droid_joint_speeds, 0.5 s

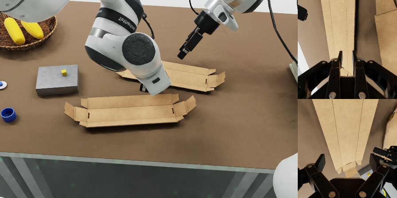R joints 1 23 11 -107 37 113 100, 542 -130 71, -27 55 -79, -89 18 43, 87. L joints -17 12 -31 -130 78 153 -11, 452 -31 54, 60 -11 -79, -78 16 -61, 25. Camera -246 -17 721, 66 -1 -75, 3 -100 4

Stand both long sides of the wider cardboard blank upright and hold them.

[-0.01, 0.01, 0.01, 0.01, -0.01, -0.01, 0.00, 0.00, 0.00, 0.00, 0.00, 0.00, 0.00, 0.00, 0.00, 0.70]
